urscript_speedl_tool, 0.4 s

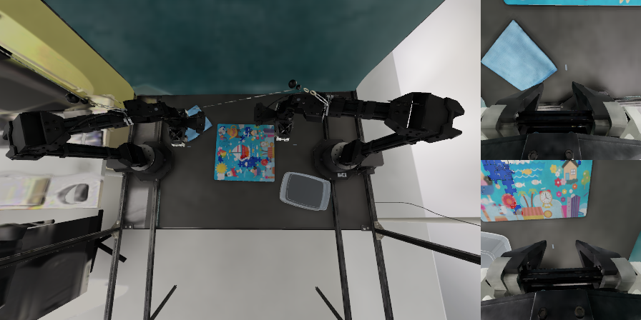R 158 670 274, 1 100 0, 4 0 100, 49. L -262 683 256, -1 100 0, -3 0 -100, 49. Camera 807, -2 98 20, 100 2 0

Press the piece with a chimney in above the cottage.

speedl(in_tool([0.000, 0.000, 0.001, 0.00, 0.00, 0.00]), a=5) # right
rq_move(52) # right
speedl(in_tool([0.000, 0.000, 0.000, 0.00, 0.00, 0.00]), a=5) # left
rq_move(52) # left
